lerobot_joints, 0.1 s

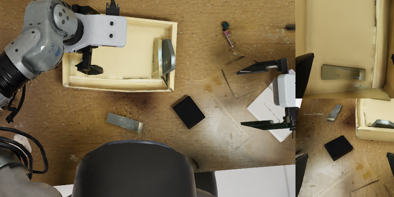R joints -12 -70 7 5 42 -16 88, 189 -174 127, -7 87 -49, 100 7 -2, 82. L joints -72 54 -55 -5 -15 49 -73, 278 84 78, -7 -39 -92, -100 3 7, 81. Camera 126 11 844, 8 -2 -100, 2 -100 2
{"right_j1.pos": -11.9, "right_j2.pos": -69.8, "right_j3.pos": 7.3, "right_j4.pos": 4.6, "right_j5.pos": 41.9, "right_j6.pos": -15.7, "right_j7.pos": 88.2, "right_grip.pos": 100, "left_j1.pos": -71.9, "left_j2.pos": 54.5, "left_j3.pos": -54.9, "left_j4.pos": -5.4, "left_j5.pos": -14.7, "left_j6.pos": 49.1, "left_j7.pos": -72.8, "left_grip.pos": 99}

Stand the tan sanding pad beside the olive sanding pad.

{"right_j1.pos": -11.9, "right_j2.pos": -69.8, "right_j3.pos": 7.3, "right_j4.pos": 4.6, "right_j5.pos": 41.9, "right_j6.pos": -15.7, "right_j7.pos": 88.2, "right_grip.pos": 100, "left_j1.pos": -80.9, "left_j2.pos": 53.2, "left_j3.pos": -69.6, "left_j4.pos": -7.2, "left_j5.pos": -3.3, "left_j6.pos": 58.2, "left_j7.pos": -76.7, "left_grip.pos": 100}
